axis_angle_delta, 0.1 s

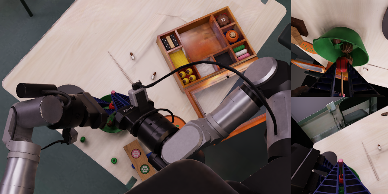R 417 -91 124, 91 17 -37, 5 -95 -32, 10. L 405 -67 65, -12 -56 -82, 96 15 -24, 26. Camera 136 -16 1105, 23 -14 -96, -54 -84 0

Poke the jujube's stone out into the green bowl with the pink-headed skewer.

right position: -0.4 0.3 -1.2; rotation: -0.49 0.82 0.31 0.3; gripper: 0.0
left rotation: 0.74 0.56 0.37 0.1; gripper: 0.0
